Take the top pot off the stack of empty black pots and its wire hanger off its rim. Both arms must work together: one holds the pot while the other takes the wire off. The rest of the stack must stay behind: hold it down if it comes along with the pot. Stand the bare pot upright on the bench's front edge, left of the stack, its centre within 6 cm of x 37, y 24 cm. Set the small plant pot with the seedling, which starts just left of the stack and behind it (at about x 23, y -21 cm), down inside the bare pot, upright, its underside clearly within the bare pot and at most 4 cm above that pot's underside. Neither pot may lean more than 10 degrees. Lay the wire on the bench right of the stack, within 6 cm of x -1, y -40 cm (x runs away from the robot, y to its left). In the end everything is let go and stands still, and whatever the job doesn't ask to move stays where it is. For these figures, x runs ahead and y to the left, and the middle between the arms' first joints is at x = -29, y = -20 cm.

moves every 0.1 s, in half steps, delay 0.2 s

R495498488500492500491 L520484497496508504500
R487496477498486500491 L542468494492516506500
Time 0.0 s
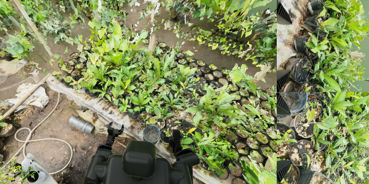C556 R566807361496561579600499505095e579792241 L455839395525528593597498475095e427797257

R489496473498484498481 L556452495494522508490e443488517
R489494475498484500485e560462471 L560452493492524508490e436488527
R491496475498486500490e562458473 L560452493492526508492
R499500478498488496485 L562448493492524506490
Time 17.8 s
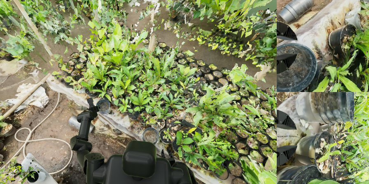C556 R562854335486541590599499516037e606773236 L395843437489576563595490529032e404774320

R499474488 L507480490
R498490498 L504494498
hold
hold
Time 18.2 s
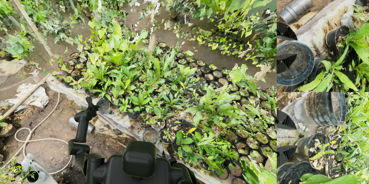C556 R561848332485543589599500517037e612764234 L396837436489576564595490528032e401775316

hold
L519496491498510502500
L535494482496518506500
L553490475495528510500
L566490470493534510500
L545492480496524508500
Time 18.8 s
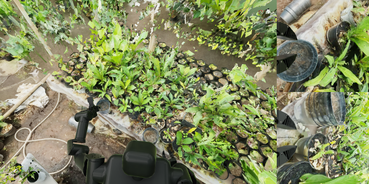C556 R561848332485543589599500517037e612764234 L402836433494577563598494517032e400774314

L545492480498524508500
L558490473495532510500
L543494480496524508500
L545490480496524508500
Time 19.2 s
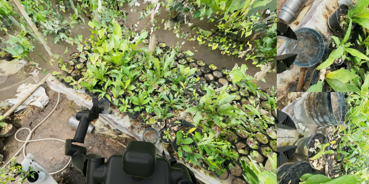C556 R561848332485543589599500517037e612764234 L411834428501579562600499500032e397773313

L557486475495532510500
L545488484498524508500
L543490482498522508500
L556488473495530510500
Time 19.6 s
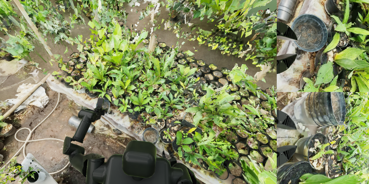C556 R561848332485543589599500517037e612764234 L422832423508581558598505479032e394770313

L545488482498524508500
L543490482498524508500
L555490475495532510500
L545490482498524508500
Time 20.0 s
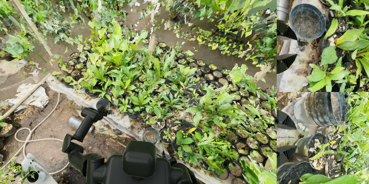C556 R561848332485543589599500517037e612764234 L431830419513584553592510462032e393767315

L545492484498522508500
L557494477493530512500
L547494485496524508500
L549494487498524506500
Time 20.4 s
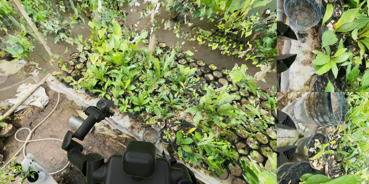C556 R561848332485543589599500517037e612764234 L440829415517586548584513447032e393765318

L557498479495530510500
L547496485498524508500
L551496485498524508500
L559500479495528510500
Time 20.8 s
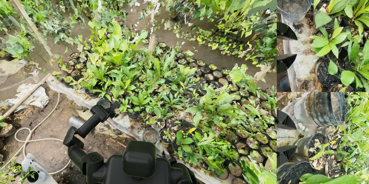C556 R561848332485543589599500517037e612764234 L452828411521589541570516430032e396761323

L559498483498524506500
L555502485498524508500
L563506481495530510500e526472537
L559504483496526508500e524474535
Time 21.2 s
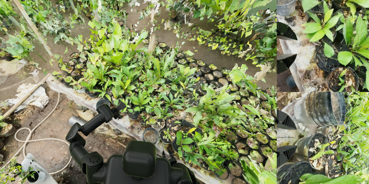C556 R561848332485543589599500517037e612764234 L462829407522591535556518419032e399758329

L551504489498524508500
L561508487495528510500
L557506485496524508500
L553506489498524508500
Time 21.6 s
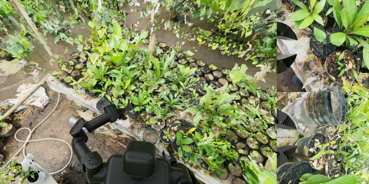C556 R561848332485543589599500517037e612764234 L473830404523593528540517410032e404755334

L559510485497528510500
L555508485498526508500
L553508487495526510500
L557510487495528512500
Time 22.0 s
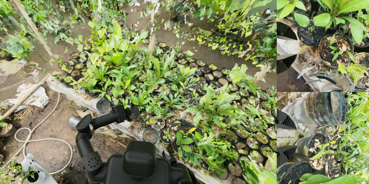C556 R561848332485543589599500517037e612764234 L485832401523595521521516404032e412752341

L555506489498524508500
L549512491498524508500
L555516489495528510500
L547512491498522508500
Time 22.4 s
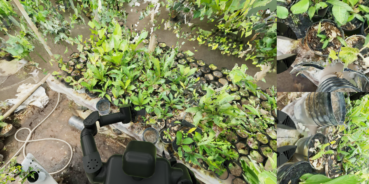C556 R561848332485543589599500517037e612764234 L496834398520597514503514401032e422748346

L532516500500514506500
L528520500500510504500
L530520496498508504500
L522518495498506504500
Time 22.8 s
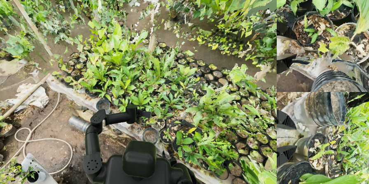C556 R561848332485543589599500517037e612764234 L507837396518598510487512402032e432747348

L518516497
L512514497500504502500
L512512497
L512510495498504502500
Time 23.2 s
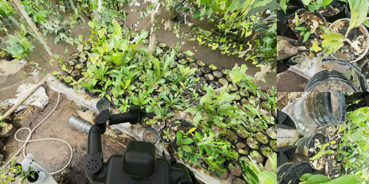C556 R561848332485543589599500517037e612764234 L511840396516598509484511402032e438748349

L512510495
L510510499500504502500
L508508498
L504506496
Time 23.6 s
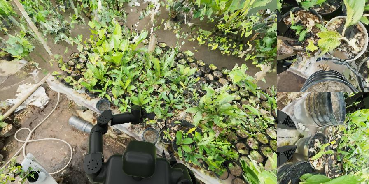C556 R561848332485543589599500517037e612764234 L513841396516598508482511402032e440748349

L500504498
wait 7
L502518498
L502536500
L500544498
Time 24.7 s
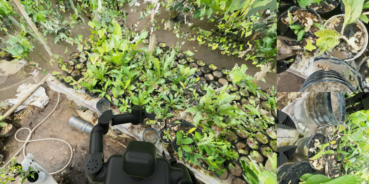C556 R561848332485543589599500517037e612764234 L514843396516598508481511402032e442750348

L500540500
L500530500
L500524500
L498512502500500500468
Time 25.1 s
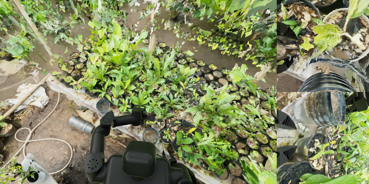C556 R561848332485543589599500517037e612764234 L514850395515599507480510402032e444753347

L500504500500500500468
L500500502500500500478
L498502498500500500495
L498502498500500500495
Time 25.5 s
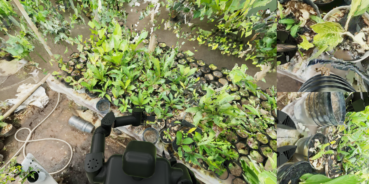C556 R561848332485543589599500517037e612764234 L514852396515599508480511403006e445754347

L498502498498500500495
L498482498
L498462498
L500442500502500498495e474482507
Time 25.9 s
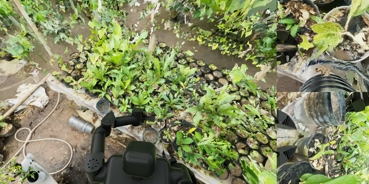C556 R561848332485543589599500517037e612764234 L514852395515599507480510402006e444754347

L500428504506500498495e468478506
L500416500506500496495
L500412496508500496495
L500424498508500496495
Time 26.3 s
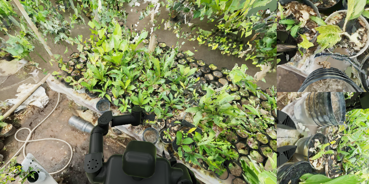C556 R561848332485543589599500517037e612764234 L512840393515599507480510403006e439750348

L502440498506500496495
L502464502
L504482508
L504490508
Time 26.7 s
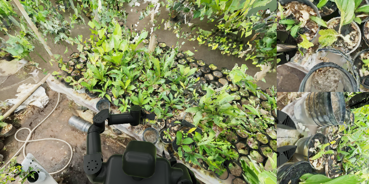C556 R561848332485543589599500517037e612764234 L512830391516598510481513403006e435745349

L504490508
L504490508
L502490508
L502492506
L500496504
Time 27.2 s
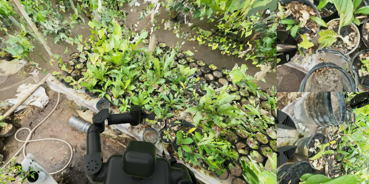C556 R561848332485543589599500517037e612764234 L512829392516598511481514403006e434745349

L500498502
L502496502
L502496502
hold
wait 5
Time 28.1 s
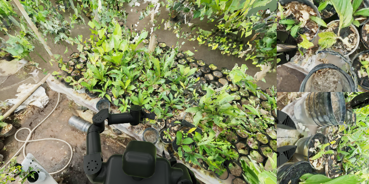C556 R561848332485543589599500517037e612764234 L512829392516598511481514403006e433745349

hold
L474492499
L450482497500496500495
L432478500500492500495
L434476496500492500495
L432476496500492500495
L460486498
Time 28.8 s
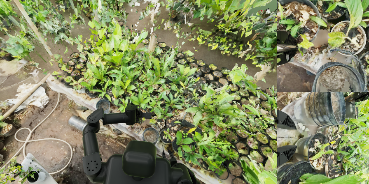C556 R561848332485543589599500517037e612764234 L500825392516598512485514402006e424742348

L460490504502496500495
L446490507500494500495
L425488514500490500495
L456492506
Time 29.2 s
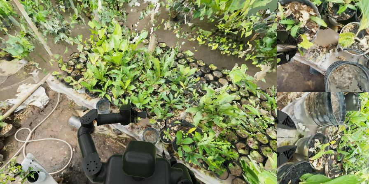C556 R561848332485543589599500517037e612764234 L490822392515598513489515402006e415740345

L458496508500496500495
L445498513500494500495
L423500522500488502495
L455500512500494500495
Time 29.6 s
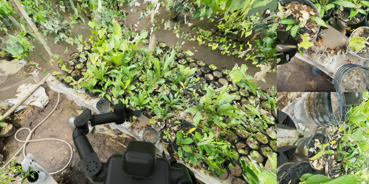C556 R561848332485543589599500517037e612764234 L479820395515598514494515401006e408738342

L455500514500494500495
L441500519500494500495
L422502526500490502495
L451502515500492502495
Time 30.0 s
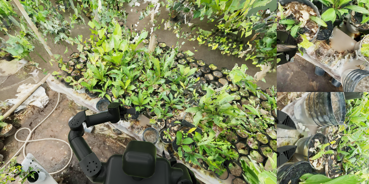C556 R561848332485543589599500517037e612764234 L468820398515598514499515401006e401737338

L455502516500494502495
L443502521500494500495
L422502532500488502495e473506476
L451502517500492502495
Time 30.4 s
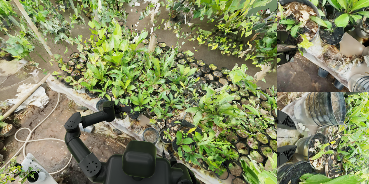C556 R561848332485543589599500517037e612764234 L460820401514598515502515401006e397736336

L461504518500494500495
L449506525498494498495
L426506536500490500495
L451506521500494502495
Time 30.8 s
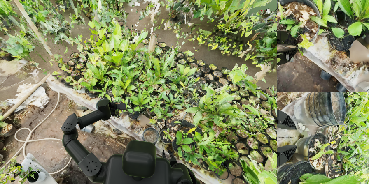C556 R561848332485543589599500517037e612764234 L448820407514598516508515401006e394737333

L457506520498496502495
L448506529498494500495
L430506542502490502495
L455506524500494502495
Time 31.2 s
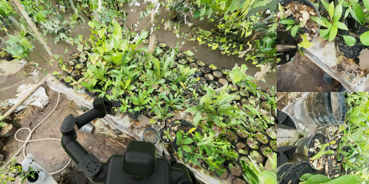C556 R561848332485543589599500517037e612764234 L438820413513598516512514402006e392737332

L457508522498494502495
L450508531498494500495
L440508539500492502495
L457508526500494502495
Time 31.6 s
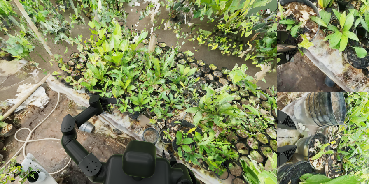C556 R561848332485543589599500517037e612764234 L428821419512598517517515402006e393737332

L469508518500496500495
L471510516498496500495
L467508516
L475506515500496500495
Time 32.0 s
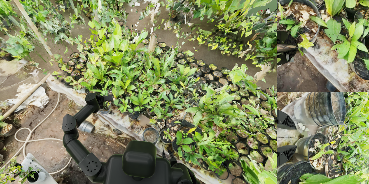C556 R561848332485543589599500517037e612764234 L421822424511598517520515403006e395737334

L479506511
L483504509
L488504507
L486504507498498502495
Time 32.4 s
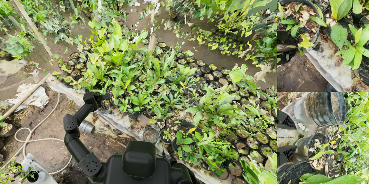C556 R561848332485543589599500517037e612764234 L417822427511598518522515404006e397738335

L486506507
L486504507
L488504501
L494506498
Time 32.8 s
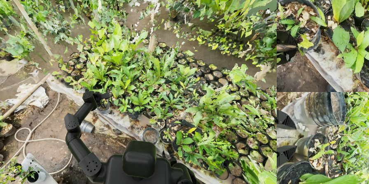C556 R561848332485543589599500517037e612764234 L415822429510598517522515404006e398738336

L498506496
L498506496
L496504496
L496504496
L498504496
L496504496
L496504498
L496504498
L496504496
L496504496
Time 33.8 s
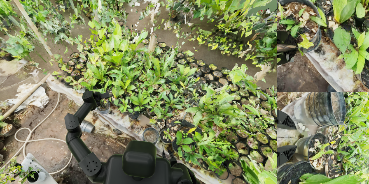C556 R561848332485543589599500517037e612764234 L414822430510598517523515404006e399738337

L496504496
L494504498
L494504498
L496504496
L498506496
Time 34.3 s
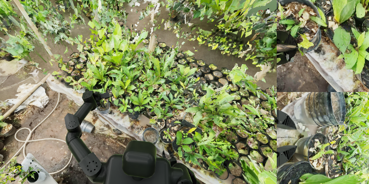C556 R561848332485543589599500517037e612764234 L414822430510598517523515404006e399738337

L496504496
L494504498
L496504498
L496504496
L496504496
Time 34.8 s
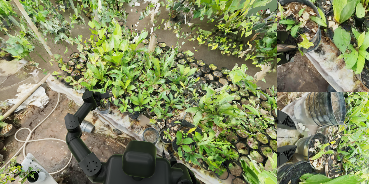C556 R561848332485543589599500517037e612764234 L414822430510598517523515404006e399738337

L496504498
L496504498
L496504496
L496504496
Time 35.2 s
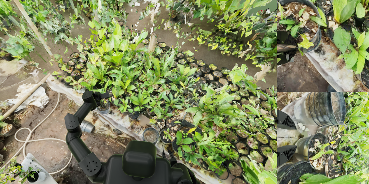C556 R561848332485543589599500517037e612764234 L414822430510598517523515404006e399738337

L496504498
L496504498
L496504496
L496504496
